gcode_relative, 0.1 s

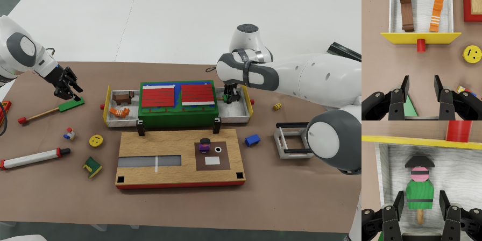R 682 -194 43, 0 1 -100, -99 -15 0, 54. L 597 421 129, 3 -37 -93, -100 -8 0, 45. Camera -2 -10 827, 57 2 -82, 4 -100 0

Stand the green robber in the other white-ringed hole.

T1 G91 G1 X0.0 Y0.0 Z0.0 A0.0 B0.0 C0.0 S53.7
T2 G91 G1 X0.0 Y0.0 Z0.0 A0.0 B0.0 C0.0 S44.0
